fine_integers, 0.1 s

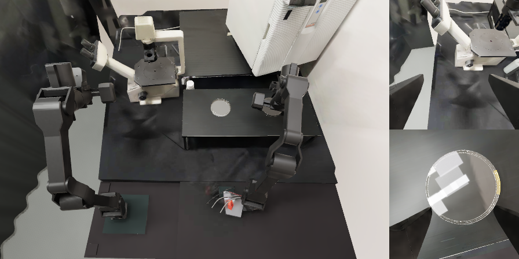R 339 -390 202, 21 -7 -98, -32 -95 0, 80. L 355 288 368, 74 3 -67, 4 -100 0, 86. Camera -113 -40 954, 45 -2 -89, -5 -100 0
33914,-39039,20157,30477,-4928,3420,7974,35515,28844,36802,-28561,-581,-12709,8579

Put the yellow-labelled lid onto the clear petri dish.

34053,-38135,20208,30583,-4496,3407,7522,35518,28825,36806,-28572,-570,-12705,8579
